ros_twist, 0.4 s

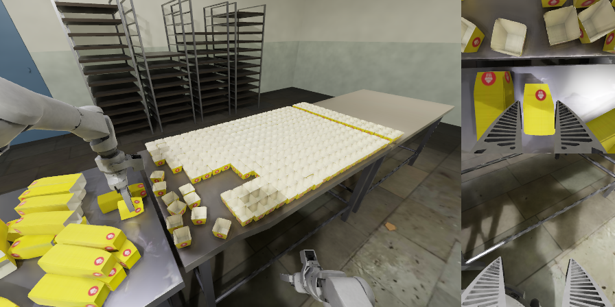R 421 -235 -224, 48 0 -88, -2 -100 -1, 119. L 577 449 57, 0 0 -100, -85 -52 0, 66. Base. Camera 42 27 631, 84 1 -54, 0 -100 -2

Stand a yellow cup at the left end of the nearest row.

right_twist: {linear: {x: 0.000, y: 0.000, z: 0.000}, angular: {x: 0.00, y: 0.00, z: 0.00}}
right_gripper: {position: 0.119}
left_twist: {linear: {x: 0.003, y: -0.004, z: 0.039}, angular: {x: 0.00, y: -0.01, z: 0.00}}
left_gripper: {position: 0.066}
cmd_vel: {linear: {x: 0.000, y: 0.000}, angular: {z: 0.000}}
